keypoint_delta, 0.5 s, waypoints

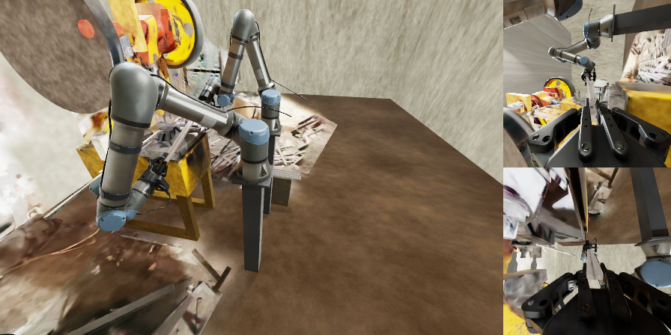R -315 390 1114, -24 40 -89, 96 -1 -27, 30. L -411 492 815, 29 -31 91, 10 95 29, 12. Camera 527, 0 57 82, 100 0 0

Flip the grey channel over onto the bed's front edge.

R511525498522509500464510514 L486494498510508498514530508
